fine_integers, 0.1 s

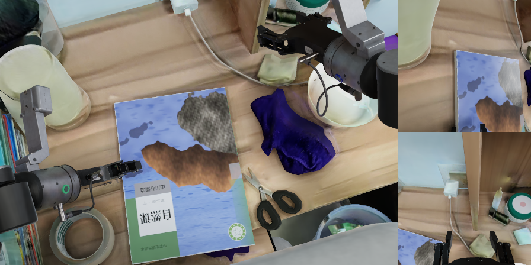R 459 -200 204, 76 16 -63, 13 -99 -11, 60. L 365 103 26, 18 -58 -79, -12 -81 57, 39. Camera 111 48 865, 32 -10 -94, -31 -95 0
45873,-19963,20390,-27060,-1036,-12728,6035,36491,10251,2641,25074,-806,2759,3871

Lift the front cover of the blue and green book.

44630,-18353,21360,-27343,-693,-11266,5970,36363,9926,3649,23710,-623,2410,3956
